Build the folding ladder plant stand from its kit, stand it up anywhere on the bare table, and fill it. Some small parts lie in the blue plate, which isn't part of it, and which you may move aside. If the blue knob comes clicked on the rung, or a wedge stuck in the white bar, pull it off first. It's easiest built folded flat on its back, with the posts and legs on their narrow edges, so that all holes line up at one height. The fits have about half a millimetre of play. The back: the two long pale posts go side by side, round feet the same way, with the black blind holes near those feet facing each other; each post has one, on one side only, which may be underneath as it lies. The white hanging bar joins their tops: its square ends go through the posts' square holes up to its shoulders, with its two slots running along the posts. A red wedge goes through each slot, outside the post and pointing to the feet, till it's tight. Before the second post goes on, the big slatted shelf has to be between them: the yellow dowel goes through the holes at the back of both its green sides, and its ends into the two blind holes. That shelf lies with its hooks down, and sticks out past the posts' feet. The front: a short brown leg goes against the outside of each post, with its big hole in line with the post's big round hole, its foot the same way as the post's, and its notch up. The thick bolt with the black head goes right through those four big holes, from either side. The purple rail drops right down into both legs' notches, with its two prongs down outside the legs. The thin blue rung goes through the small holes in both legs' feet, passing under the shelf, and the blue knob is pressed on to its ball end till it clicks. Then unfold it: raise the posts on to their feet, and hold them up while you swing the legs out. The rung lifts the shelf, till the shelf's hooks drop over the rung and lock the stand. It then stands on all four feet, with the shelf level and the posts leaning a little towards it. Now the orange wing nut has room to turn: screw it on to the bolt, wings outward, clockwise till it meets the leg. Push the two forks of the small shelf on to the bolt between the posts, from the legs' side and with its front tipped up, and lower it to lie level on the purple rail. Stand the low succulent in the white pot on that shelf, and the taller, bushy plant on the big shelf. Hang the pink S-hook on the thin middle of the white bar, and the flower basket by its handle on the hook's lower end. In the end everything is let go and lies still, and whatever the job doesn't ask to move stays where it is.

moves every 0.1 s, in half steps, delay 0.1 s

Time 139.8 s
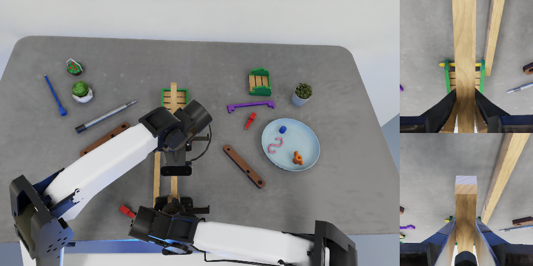C561 R502683306499577564400503494016 L498668342498590544400500497016

R497500497497500503485
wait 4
L500500500500500500514
L500500500500500500512
L499482492500500500510
R502496504 L500466484
R502496504 L501452477
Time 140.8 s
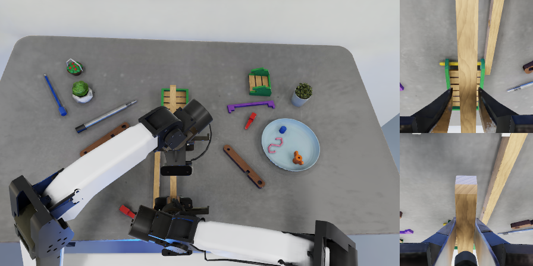C561 R502684305497579562400502494016 L499665341499590544400500497027

R502496504 L499450473
R518504500496500499490 L484460476500494497500
R534512497488500498490 L471470481498492496500
R551526488478500498490 L456468484499486494500
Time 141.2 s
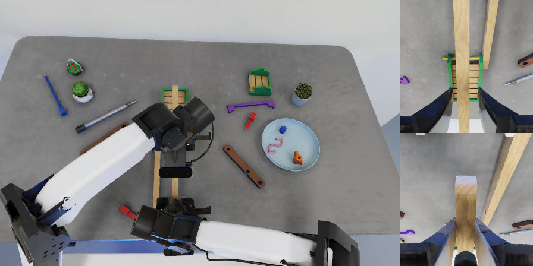C561 R504684305498579561400501494016 L497657337499590545400501496027

R561536483471498497490 L447466482498484493500
R548530483476496498490 L459472484498486493500
R548526483473496498490 L460476485498488493500
R558526481469496500490 L462478484498488493500
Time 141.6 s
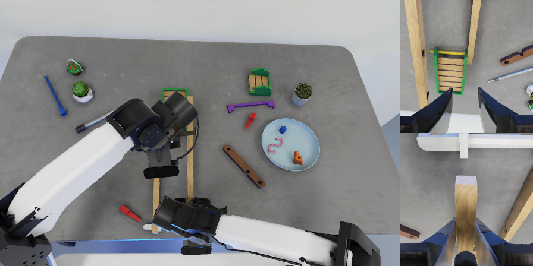C561 R514689303499588548400501495016 L489651334498589545401503488027

R553522484473498498490 L466476485498488493500
R549530481473496498490 L475482487497490495500
R552542481472496500490 L479488488497492495500
R540534487477496499490 L485488493498494496500
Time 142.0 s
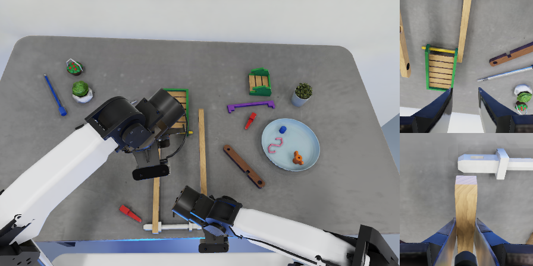C561 R525694301499595532400501495016 L483647332497590544402505482027

R515536492489496501490 L497514495493500496515
R499542494496496502490 L504540498488502498515
R498544496 L508564499483506499508
R497538497 L513572500480508499500
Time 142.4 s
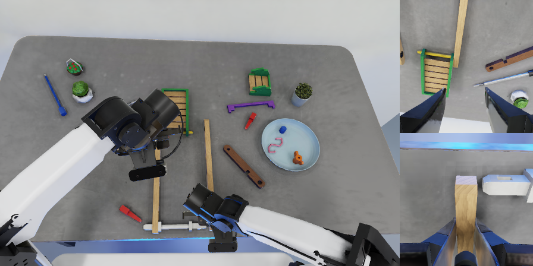C561 R529702299500597526400501494016 L481651331497592540402505481041

R496528499 L513564500481508497500
R496516499 L511564499483508496500
R497506497 L511570499481508497500
R500504497 L511572499480510499500
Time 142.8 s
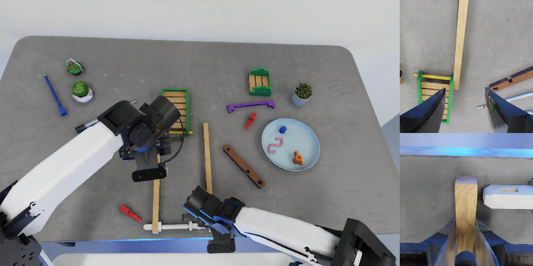C561 R529706299499597526400501494016 L482664331498596529401502485041

R500504497 L513574500478510498500
R500504497 L511576499478510498500
R500504497 L511574499480508496500
R500502497 L510544498487506497500
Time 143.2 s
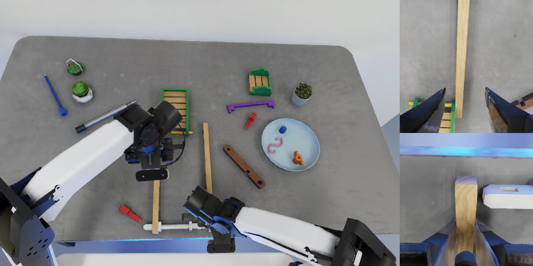C561 R529706299499597526400500494016 L484678332499599517400500490041

R500504497 L507534498490504497500
R500502497 L507536498488504498500
R500502497 L505540497488504498500
R500502497 L505534497490504499500
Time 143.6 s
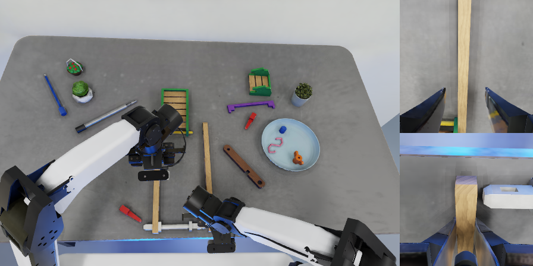C561 R529706299499597526400500493016 L485686332499599510400500493041

R500502497 L505526497491504498500
R500502497 L504518498494502498500
R500502497 L503514497494502498500
L503516497494502498500
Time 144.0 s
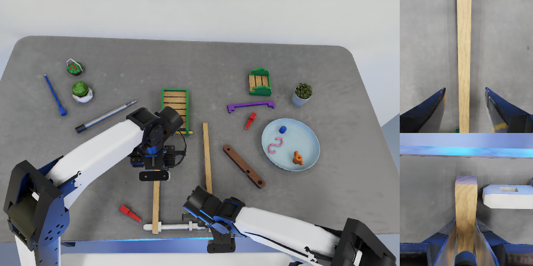C561 R529706299499597526400500493016 L485690332499600507400500495041

L503520497493502499500
L503520497493500499500
L504518495493500499500
L503510497
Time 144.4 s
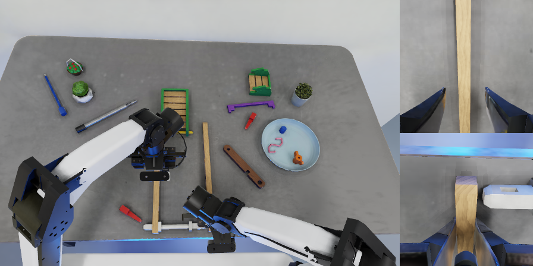C561 R529706299499597526400501493016 L485693332499600504400499496041

L503504497
hold
hold
hold
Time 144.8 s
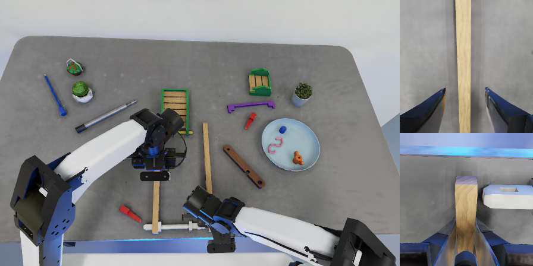C561 R529706299499597526400501493016 L485694331499600503400499496041

hold
hold
hold
L500516500
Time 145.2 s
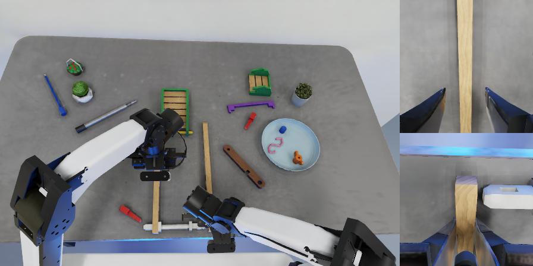C561 R529706299499597526400501493016 L486694331499600502400500496041

L500532500
L500542500
L502536501
L502528501
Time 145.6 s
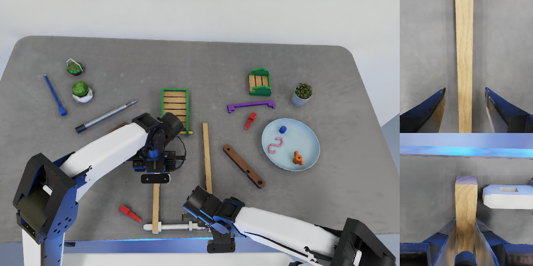C561 R529706299499597526400501493016 L485700331499600502400499496041

L502522501
L500520500
L500518500
L500514500
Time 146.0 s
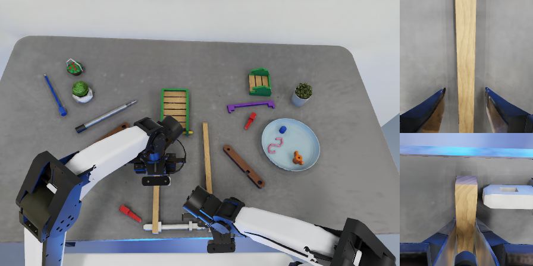C561 R529706299499597526400501493016 L486704331500600502400500496041

L500512500
L498514499
L498514499
L500510500500502500494
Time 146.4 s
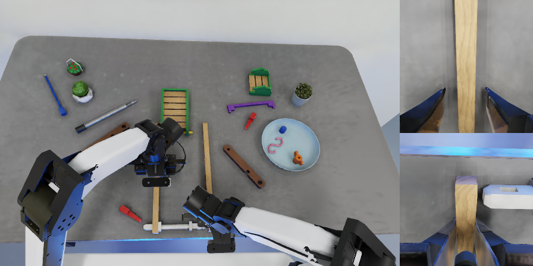C561 R529706299499597526400501493016 L486706331500600502400500496041

L500504500500502500494
hold
hold
hold
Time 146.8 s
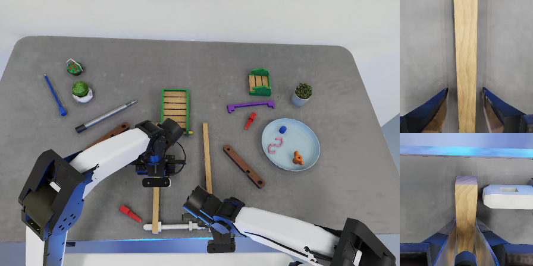C561 R529706299499597526400501493016 L486707331500600502400500497036

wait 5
L500500500500500500464
L500500500500500500464
L500502500500500500478
L500502500500500500484
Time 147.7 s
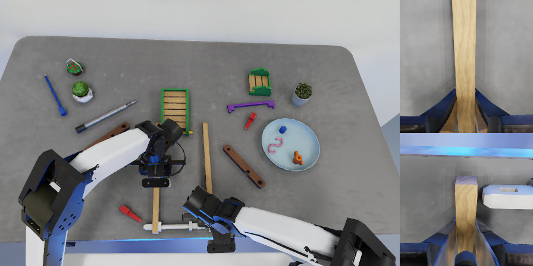C561 R529706299499597526400501493016 L486707331500600502400500497016

L500502500500500500484
L500502500500500500484
hold
hold
R500500497
R500498497
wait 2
R495498496
R490498497
R487498500
R484498500
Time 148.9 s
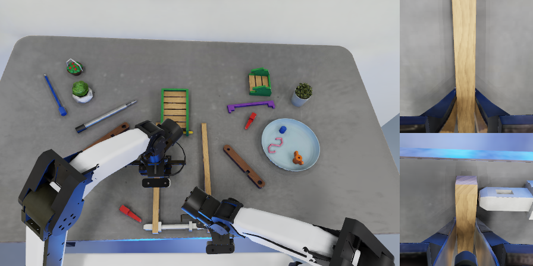C561 R528706299499597526400501493016 L486707331500600502400500497016

R483498499
R480498499
R482498500
R483498502
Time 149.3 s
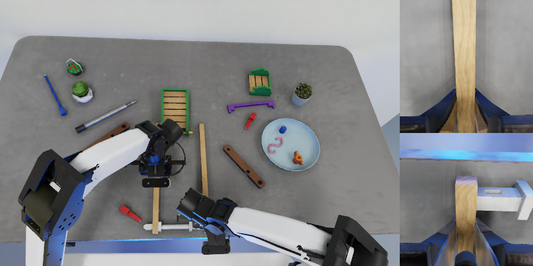C561 R525706299500597526400502493016 L486707331500600502400500497016

R480498502
R483498502
R489498501
R493498502
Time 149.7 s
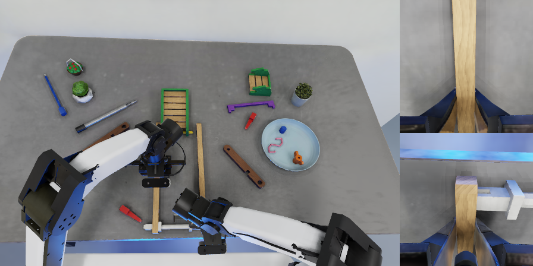C561 R523706299500597525400502493016 L486707331500600502400500497016

R493498502
R493498502
R493498502
R493498502
R494498501
R496498502
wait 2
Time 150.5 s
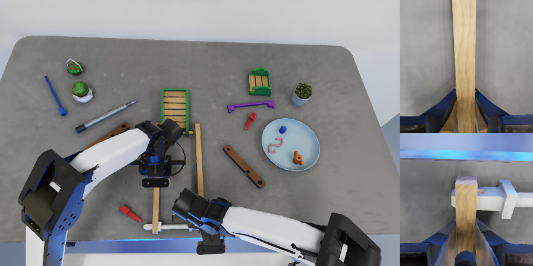C561 R522706299499597525400500493016 L486707331500600502400500497016

hold
hold
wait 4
R496500502
R489500501
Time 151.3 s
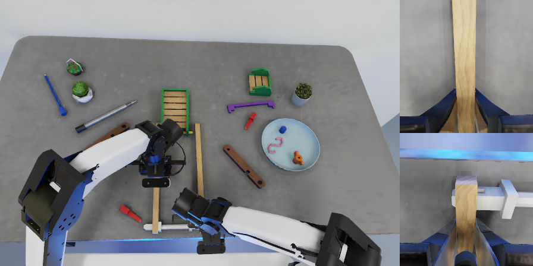C561 R522706299499597525400500493016 L486707331500600502400500497016

R484500500
R484500500
R492500501
R490500502
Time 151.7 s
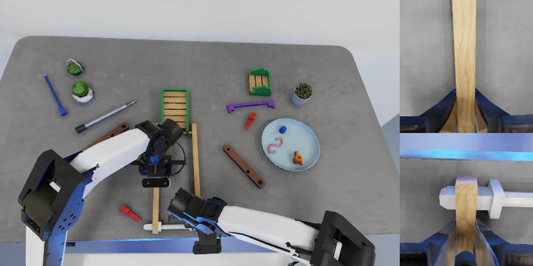C561 R519706299498597525400500492016 L486707331500600502400500497016

R489500501
R492500501
R490498499
R489500501
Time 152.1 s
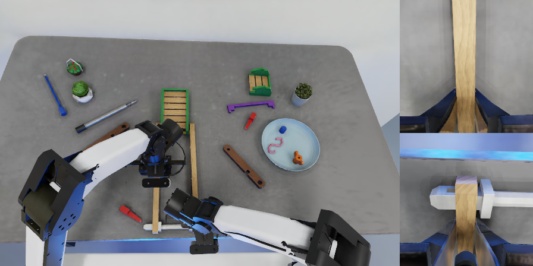C561 R518706299498597525400500493016 L486707331500600502400500497016

R490500502
R496500502
hold
hold
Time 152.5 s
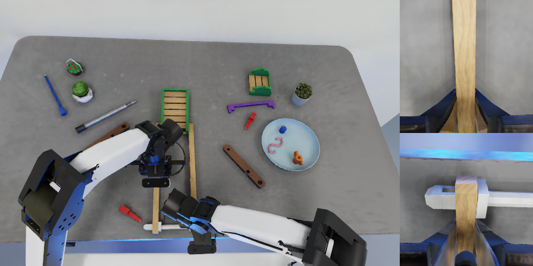C561 R517706299499597525400501493016 L486707331500600502400500497016

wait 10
R499500502
hold
hold
hold
hold
R499500502500498500531 L500500500500500500530
R500500500500498500531 L500500500500500500530
R504480495500498500525 L500498500500500500524
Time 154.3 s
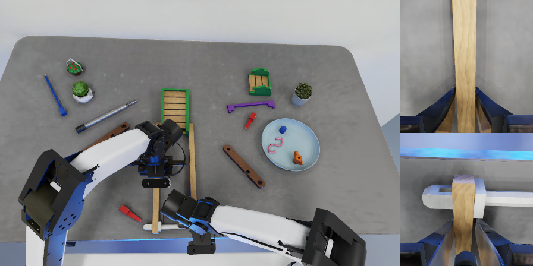C561 R516706299498597526400500493030 L485707331499600502400499497030

R516464487499500494506 L504498501501500498506
R517448483498500493500 L503498500
R520446483499502492500 L503498500
R532450487498506493500 L503496500
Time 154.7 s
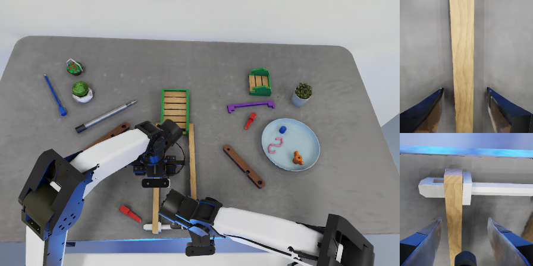C561 R514699297495596526400497491045 L485707331499600502400499497045

R540454492498508493500 L503496500
R563468509498516496500 L503496500
R581480521497524500500 L503496500
R573492519497522497500 L503498500
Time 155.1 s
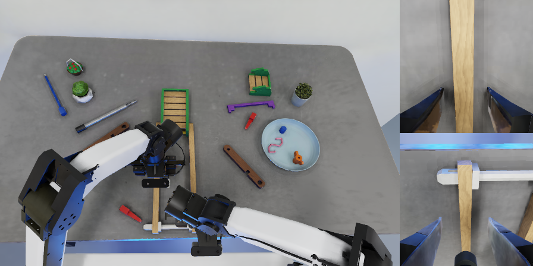C561 R519691297495596526400495497045 L485707331499600502400499497045

R558494512497516497500 L503478500
R552496510496514499500 L503458500
R542496506497510497500 L500440500
R527498499497504495500 L498432499
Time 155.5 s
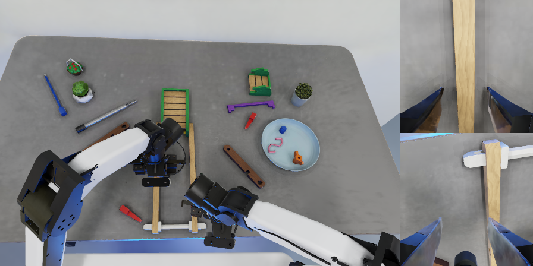C561 R528690301495596526401492509045 L486704331499600502400500497045

R518500494497500495500 L487442484498486499500
R518500494498500493500 L478452471497474500500
R518500494498500493500 L471462460497462500500
R517500496498500493500 L468470455498456499500
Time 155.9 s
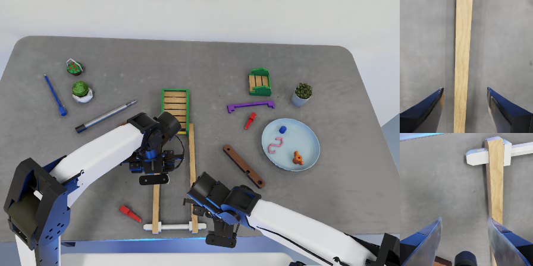C561 R528690301494596526401492509045 L483695328500600502401500488045

R517500496498500493500 L468478455500452500500
R517500496498502493500 L469484456500452500500
R517500496498502493500 L469490459500452500500
R517500496498500493500 L470492462501452498500
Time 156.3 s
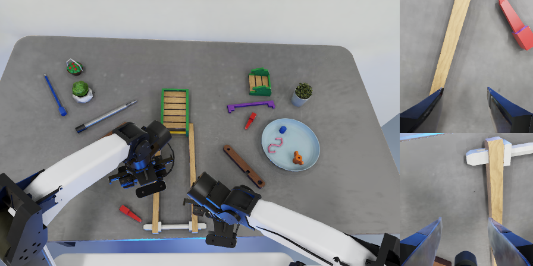C561 R528690301494596526401492509045 L477692319499600500408499461045

R517500496498500493500 L470494462503452497500
R518500494498500493500 L471494460503452497500
R517500496498500493500 L472498461501454498500
R517500496498500493500 L477500468501458498500
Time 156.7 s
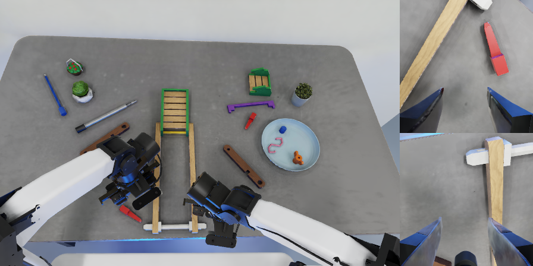C561 R528690301494596526401492509045 L470692310498600500422499437045

R517500496498502493500 L484498479501468498500
R517500496498502493500 L487498484504474498500
R518500494498500493500 L489500485504478498500
R517500496498500493500 L490500487503480497500
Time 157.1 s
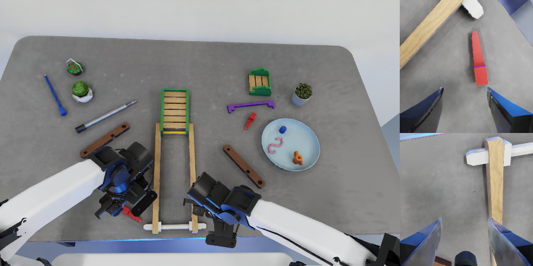C561 R528690301494596526401492509045 L467693305498600499435498424045

R517500496498500493500 L492498491503482497500
R517500496498500493500 L494498495504484498500
R517500496498500493500 L494498495501486498500
R517500496498502493500 L495498493501486498500
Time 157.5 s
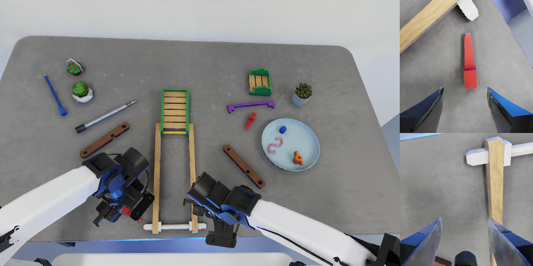C561 R528690301494596526401492509045 L465694302498600499443498418045

R517500496498502493500 L494498492503488497500
R517500496498500493500 L497496497504492498500
R517500496498500493500 L500494503
R517500496498500493500 L503492505
